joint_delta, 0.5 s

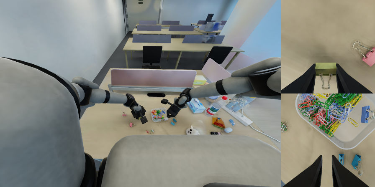R joints -70 34 -106 -79 80 31 -13, 402 -162 99, -3 24 -97, 71 -68 -19, 15. L joints -55 26 -92 -75 -29 -11 -45, 414 66 50, -6 -10 -99, -46 89 -7, 31. Torso joints 698. Base. Camera 63 60 690, 71 0 -71, 0 -100 0

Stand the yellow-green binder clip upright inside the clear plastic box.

R537502594556563522354508 L453506449468355441593495 B500500500
